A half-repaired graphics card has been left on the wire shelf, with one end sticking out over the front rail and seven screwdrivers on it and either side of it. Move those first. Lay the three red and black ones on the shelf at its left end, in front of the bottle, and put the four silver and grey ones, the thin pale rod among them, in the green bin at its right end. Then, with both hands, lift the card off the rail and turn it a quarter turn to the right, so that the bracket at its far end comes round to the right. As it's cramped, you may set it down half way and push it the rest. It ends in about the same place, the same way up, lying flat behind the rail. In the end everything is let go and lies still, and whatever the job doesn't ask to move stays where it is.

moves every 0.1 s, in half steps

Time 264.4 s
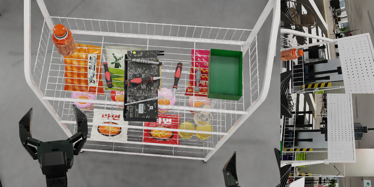C570 R565705297491494599600502509095e555695150 L445707323483510598597518515094e420712184

R481516519495488492460 L517516513494512502460
R462532537491476487460 L534534528488522505460
R474524530495480488460e590518524 L522526525490516507460
R474524530495484488460e600514529 L524526526492514507460e471508542
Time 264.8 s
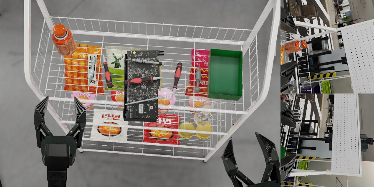C570 R560710303478500598597495522056e567699155 L450712328495516599598521502056e417713189

R459536539491478487460 L536536534490520505470e470510552
R459534541493478488467 L539540535488520505481
R461534541493480488479e564524556 L539540537490518507490
R457540541493478488490e564524562 L543542539490520507500
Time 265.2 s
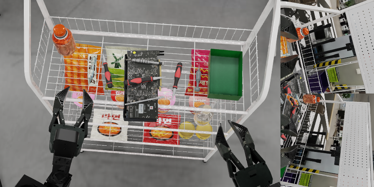C570 R551718311463508593592488537020e581704165 L458720335508523597596524486034e413716199

R461534541493478488500 L543544535488520505500
R461536541493478486500 L539540535488520505500
R459536543493478486500 L541542535488522505500
R461536541493480488500 L538538533490520507500
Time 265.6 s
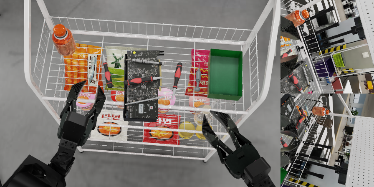C570 R542725319450517585583483552018e589709179 L467729342522532592592525470034e411717211

R461536541493480488500 L534536532490518507500
R459538543493478486500 L536536530488520505500
R463534541493478486500 L530534528488520505500
R463536541491478487500 L528532526488520507500
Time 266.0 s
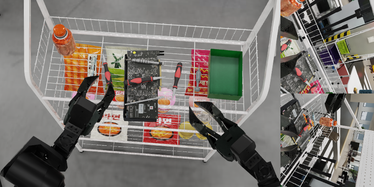C570 R534733327439526575572479566018e594712195 L474736347533540585585526455034e409716222

R461538545491476485500 L530534526488522507500
R470530536493480488500 L524526522490518505500
R472530536493478486500 L522526523488520507500
R465538539491472483500 L530530524485528509500
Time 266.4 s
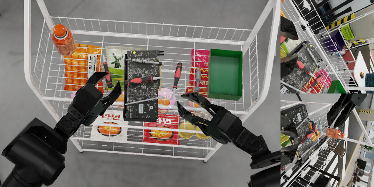C570 R526740335430537561556476579018e596713212 L480742352545549575575524439034e407714234

R467532540491470481500 L524528526485530509500
R470532536489468481500 L522526525485528509500
R476528532489468481500 L519524521485528509500
R478524530489470481500 L519522519484528507500
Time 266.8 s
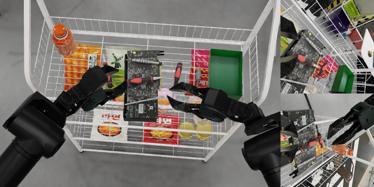C570 R520746341424552539532477592018e595709233 L486747355557560557559519421034e405707248

R480522523489470481500 L513522515485528509500
R481520519491470483500 L511520511485528509500
R491514513495482488500 L505510510492516507500
R492514505493482488500 L503512508492516507500
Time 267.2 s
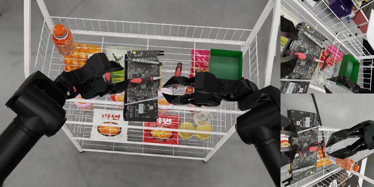C570 R516750343425562522512480597018e591704247 L489750357562567541543514411034e406702259

R488518499491476487500 L508516499486522507500
R490510505495484490500 L503510508490514505500
R496512502493484488500 L506508506492516505500
R494514496491478487500 L506512500490520507500
